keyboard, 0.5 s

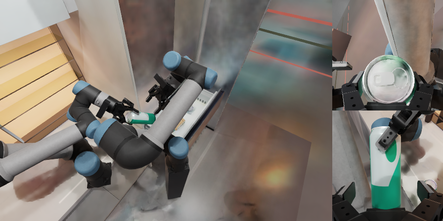R -80 649 541, -65 66 -38, -51 -1 86, 85. L -168 669 484, 83 50 -25, -56 75 -35, 60. Camera 1381, 0 78 62, 100 0 0

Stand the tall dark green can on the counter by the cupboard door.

L> a43 f44 w43 k4 q11 j6 x39
